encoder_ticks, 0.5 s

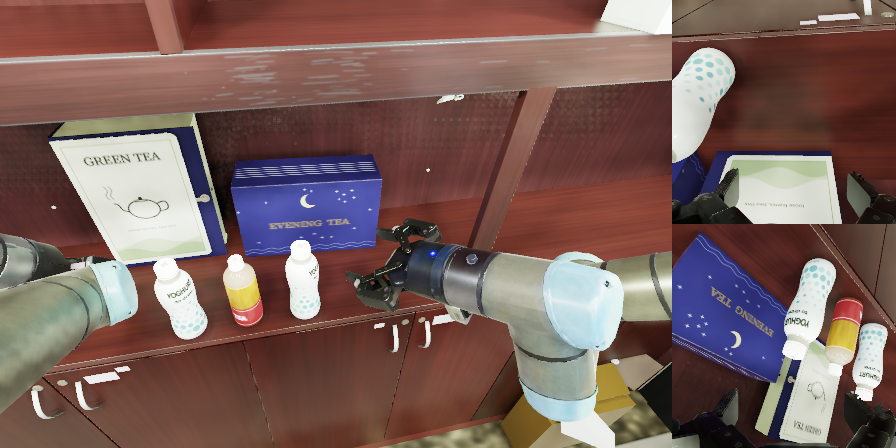R joints 133 -75 119 -199 -99 -15, 433 122 290, 76 49 -42, -63 71 -31, 87. L joints 104 -82 119 -163 -105 14, 567 606 197, 59 -11 -80, 9 99 -6, 88. Camera 49 247 688, 75 -15 -64, -19 -98 1
3557,1192,3400,-213,920,1875,87,3229,1120,3405,196,856,2207,88

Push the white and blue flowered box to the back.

3557,1192,3400,-213,920,1875,87,3291,973,3490,212,823,2284,87
